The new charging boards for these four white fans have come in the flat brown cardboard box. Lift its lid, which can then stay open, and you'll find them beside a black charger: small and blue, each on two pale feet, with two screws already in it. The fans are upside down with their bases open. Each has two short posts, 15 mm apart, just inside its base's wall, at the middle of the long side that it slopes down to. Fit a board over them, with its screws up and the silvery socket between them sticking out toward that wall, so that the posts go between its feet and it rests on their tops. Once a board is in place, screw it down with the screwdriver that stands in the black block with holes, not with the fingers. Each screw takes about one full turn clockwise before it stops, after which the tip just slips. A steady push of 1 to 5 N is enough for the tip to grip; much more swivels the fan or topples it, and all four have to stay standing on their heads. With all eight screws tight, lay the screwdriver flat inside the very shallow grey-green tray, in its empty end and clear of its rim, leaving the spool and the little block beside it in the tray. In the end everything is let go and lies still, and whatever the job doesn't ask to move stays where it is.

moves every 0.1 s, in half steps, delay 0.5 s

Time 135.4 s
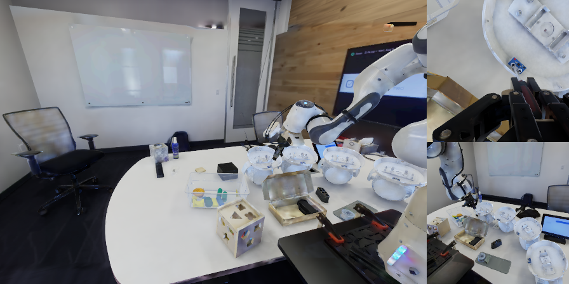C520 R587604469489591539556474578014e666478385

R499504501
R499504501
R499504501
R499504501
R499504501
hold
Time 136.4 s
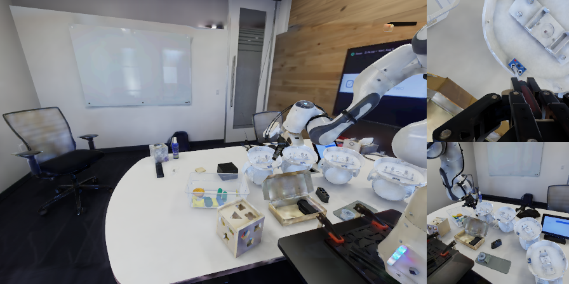C520 R587604469488591539556473578014e666479385

R503502500487602543490
R504502499484616549490
R504502499483626553490
R504502499486598542490
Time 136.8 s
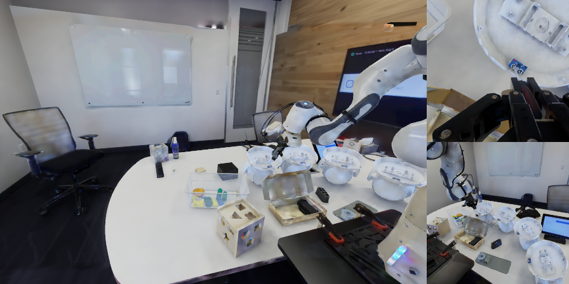C520 R587605469488591540575482563014e666479386

R504502499486604544490
R504502499484612549490
R504502499486590539490
R504502499487600543490
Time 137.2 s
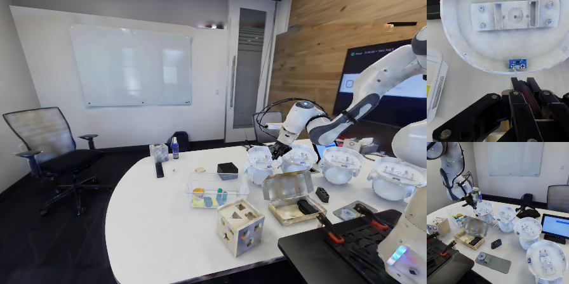C520 R587605469488591540599506514014e666479386

R504502499486610547490
R504502499488590540490
R504502499486602544490
R504500499486610547490
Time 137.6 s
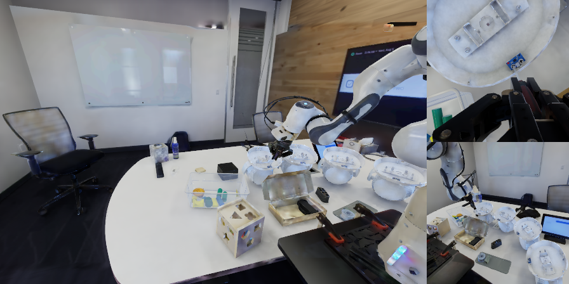C520 R587605469489591540584530455014e666479386

R504500499489590539490
R504500499487598543490
R504500499486606547490
R504500499489586539490
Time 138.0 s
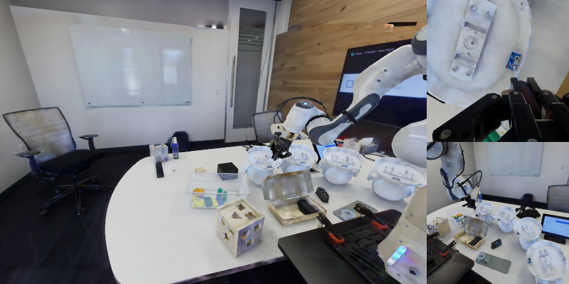C520 R587605469489591540545540420014e666479386

R504500499487596543490
R504500499487606546490
R504500499489588539490
R504500499487598543490
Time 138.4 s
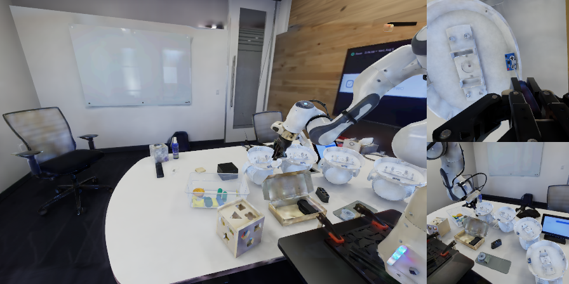C520 R587605469489591539489538408014e666479386

R504500499487606546490
R504500499491586538490
R504500499489596542490
R504500499487606546490
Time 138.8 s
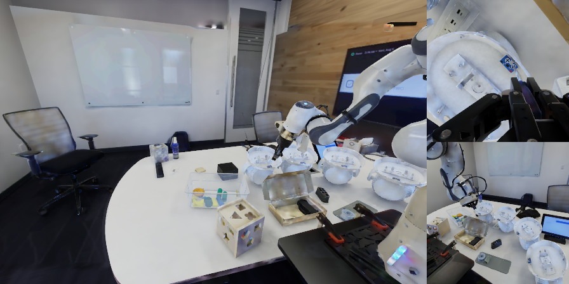C520 R587605469489591539444527421014e666479386

R504500496489586539490
R504500496489596542490
R504500496487606546490
R504500496488588538490
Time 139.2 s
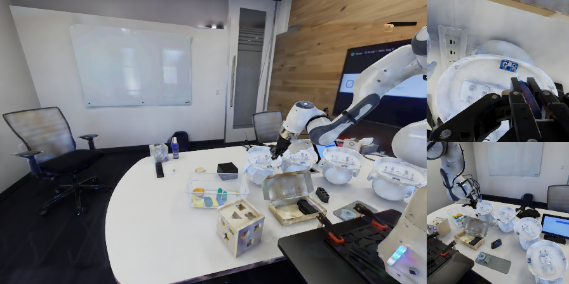C520 R587605469489591539410507458014e666479386

R504500496486598542490
R504500496487608546490
R504500496488588538490
R504500496486598542490
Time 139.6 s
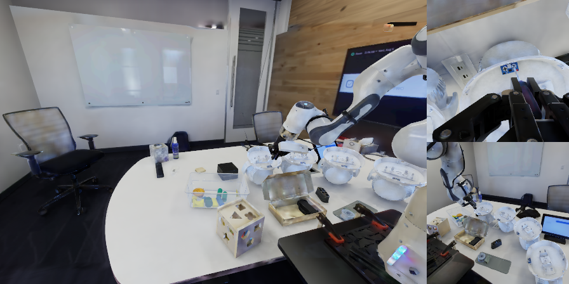C520 R587605469489591539401485507014e666479386

R504500496486614547490
R504500496488588538490
R504500496493554522490
R506476486495526510490
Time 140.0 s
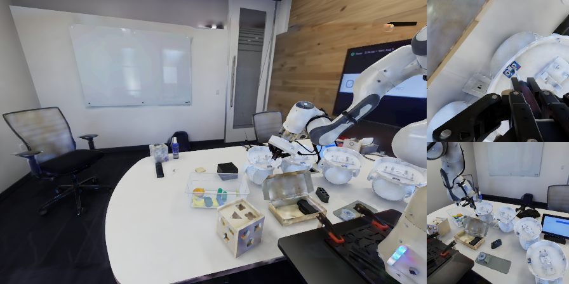C520 R587605469488591539423467554014e666479386

R509454476498512504490
R507460478499498499490
R508474479501488492490
R508492482502480487490e478474482
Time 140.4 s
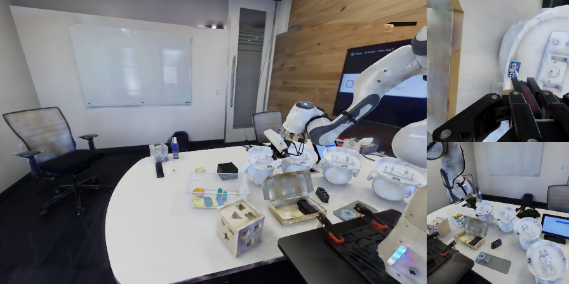C520 R587605470488591540464459584014e666479386

R502502485501476486490e478482490
R504502486506440471490
R504500489511402455490
R506496492516380446490
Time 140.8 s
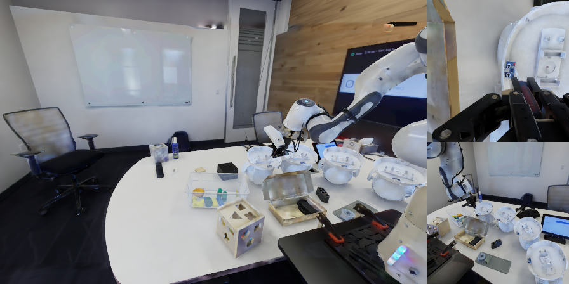C520 R586601470487591540471458586014e667478384

R507494493513404457490
R507494493514396453490
R507494493515382447490
R507494493516370443490
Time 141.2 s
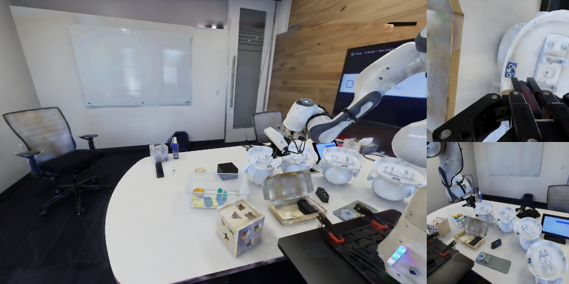C520 R586602469488591539453460579014e666478384

R507494493513398454490
R507494493514392453490
R507494493514384450490
R506494495511406458490
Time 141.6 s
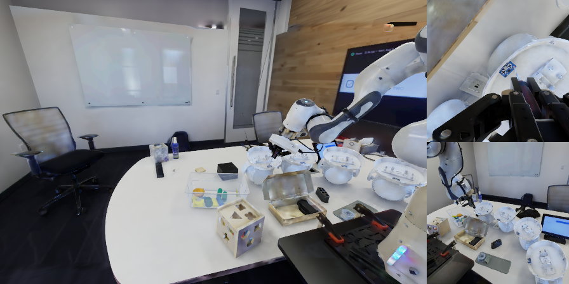C520 R586602468488591539409474533014e666478384

R506494495513398454490
R506494495514388450490
R506494495512408460490
R506494495507442475490
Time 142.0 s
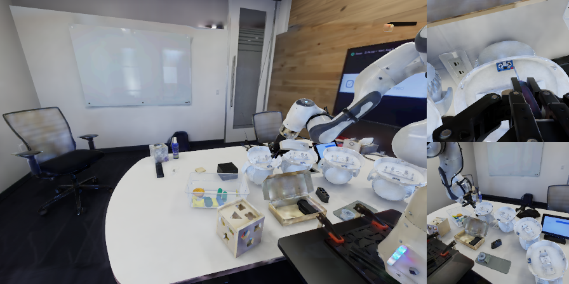C520 R586602468488591539401494485014e666478384

R506492495504470486490
R506492495502484493490
R504492496500490494490
R504492496502492496490
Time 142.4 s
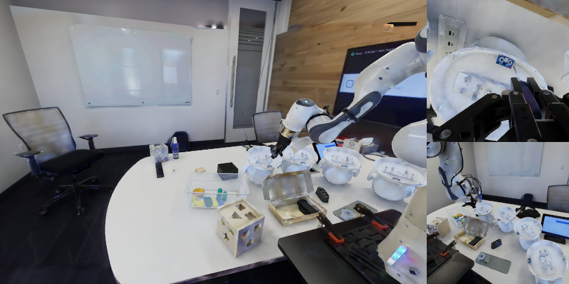C520 R586602468488591539423517439014e666478384

R506494495
R505498493
R505500493
R503500495
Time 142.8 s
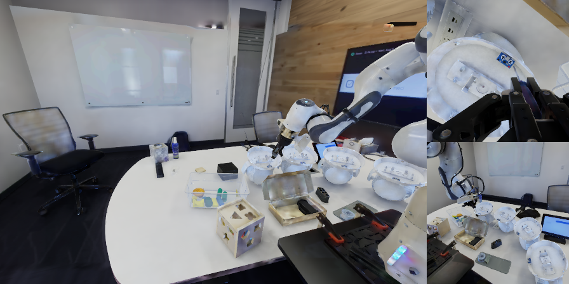C520 R586602468488591539435523428014e666478384

hold
hold
hold
hold
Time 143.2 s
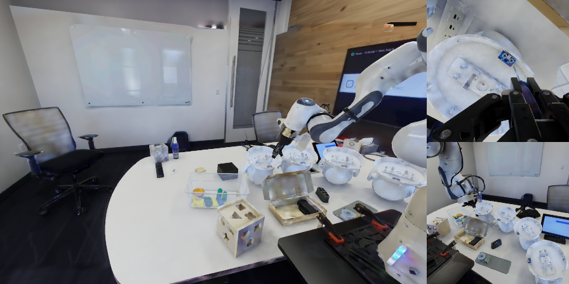C520 R586601468488591540438524426014e667478384

hold
hold
hold
hold
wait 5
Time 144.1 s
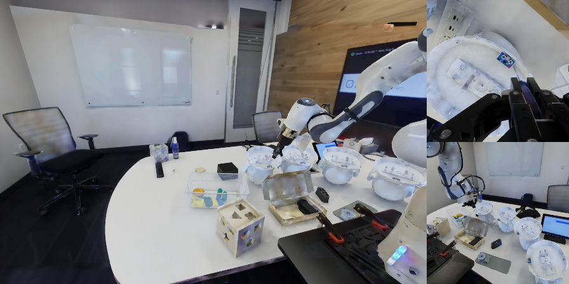C520 R587601468488591540438524426014e667477383

R500506503e500504506
R499516508e498510513
R499520511e496514517
R499520511e496514517
R495514512
R492508515
R491506514
R491506514
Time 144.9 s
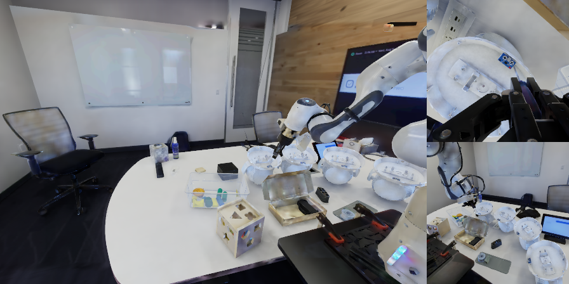C520 R587602468489591539438525426014e667477383

R491508514
R492506512
R492506509
R493504504
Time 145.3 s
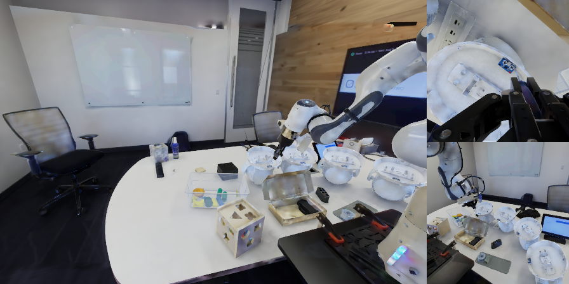C520 R588603467490592539438525426014e666477384

R494504502
R496504498
hold
hold
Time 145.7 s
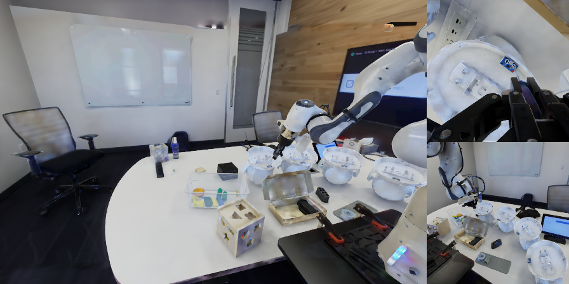C520 R588603469490591540437525426014e666478384

hold
hold
hold
hold
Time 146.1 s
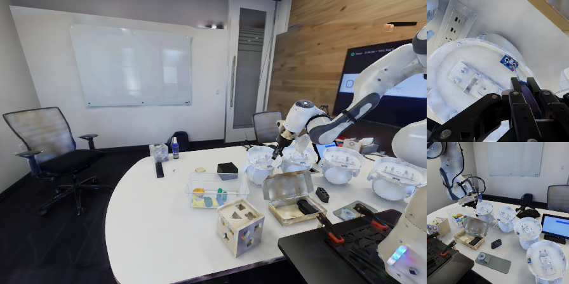C520 R587604469489591540437525426014e666479385

hold
R503498500
R503498500
R503498500
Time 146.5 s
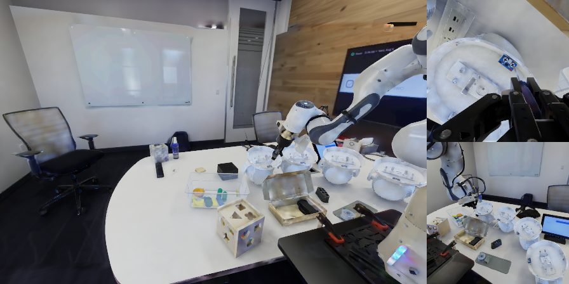C520 R587604469489591539437524426014e666479386

R503498500
R503498500
R503498500
hold
R501502501
R500504503
R500504503
R500504503
R499504501
R499504501
R497504500
R496504501
R496502501
R494502500
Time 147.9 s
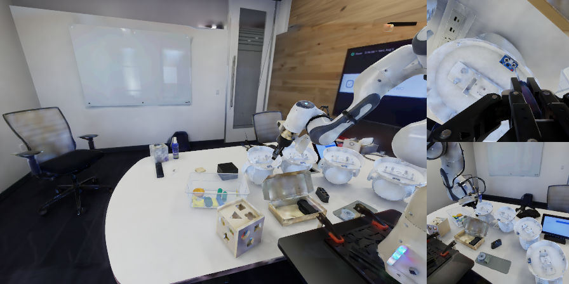C520 R587604469489591540437525426014e666479385

R496502501
hold
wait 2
R500502500493544517490
R500502500489582533490
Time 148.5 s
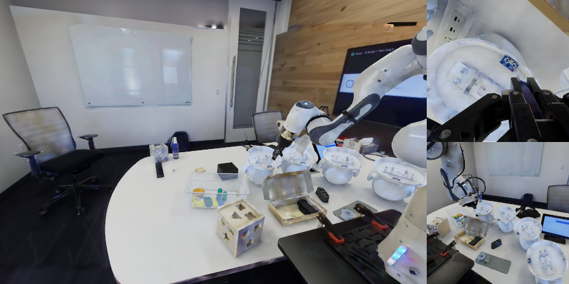C520 R587605469489591540438525426014e666479386

R500502500491576532490
R500502500489592539490
R500502500486606544490
R500500500489588536490
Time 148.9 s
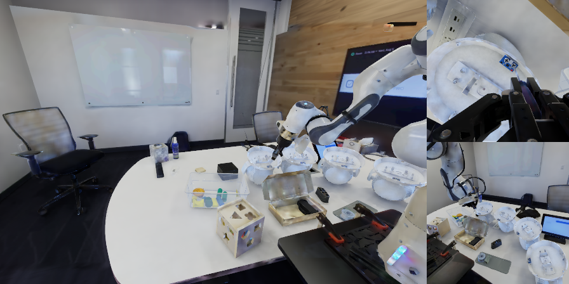C520 R587605469489591540436524427014e666479386

R501500501488598540490
R503502500486608544490
R503502500489588536490
R503502500488596540490
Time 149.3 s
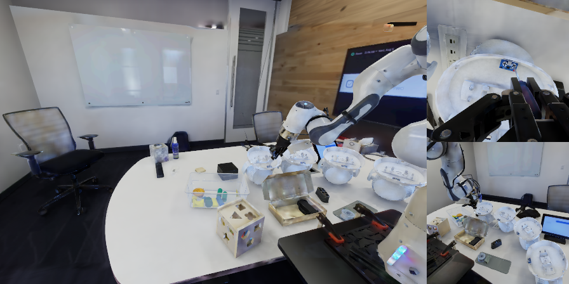C520 R587605470489591540406503467014e666479386

R503502500486608544490
R504502502488588535490
R506500500488598540490
R506500500484612546490
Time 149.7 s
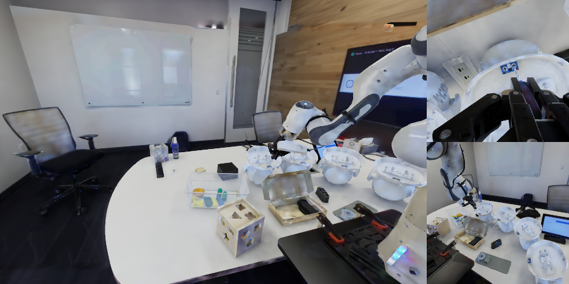C520 R586605470488591540402483511014e666479386

R506500500488588535490
R506500500492556521490
R508478491497528508490
R510456481497514503490
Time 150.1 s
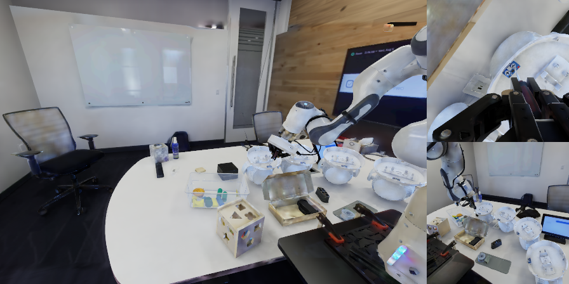C520 R586605470488591540424466556014e666479386

R515460484499502499490
R526472485499494493490
R532492485499488487490
R532502485498486489490
